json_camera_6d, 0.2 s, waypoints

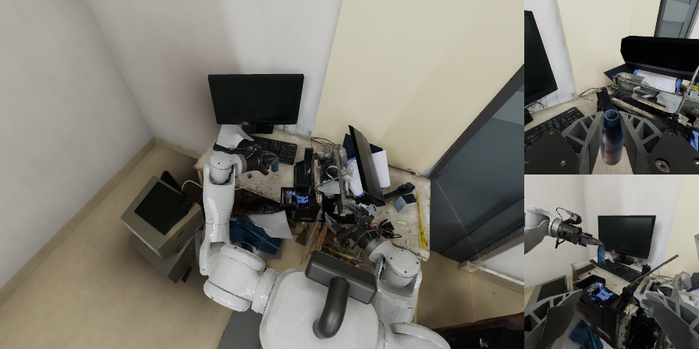R 263 129 862, -50 -57 66, 86 -41 30, 79. L 52 -70 1018, 81 -19 55, 51 70 -51, 17. Camera 1028, 0 -58 -81
{"right": {"position": [0.263, 0.129, 0.862], "rotation": [-0.104, -0.715, -0.691, 0.862, -0.411, 0.295], "gripper": 0.079}, "left": {"position": [0.052, -0.070, 1.018], "rotation": [0.291, -0.692, -0.661, 0.508, 0.697, -0.506], "gripper": 0.017}}

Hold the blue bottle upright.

{"right": {"position": [0.240, 0.116, 0.866], "rotation": [-0.108, -0.718, -0.688, 0.848, -0.428, 0.313], "gripper": 0.079}, "left": {"position": [0.053, -0.073, 0.999], "rotation": [0.304, -0.677, -0.670, 0.466, 0.720, -0.515], "gripper": 0.000}}
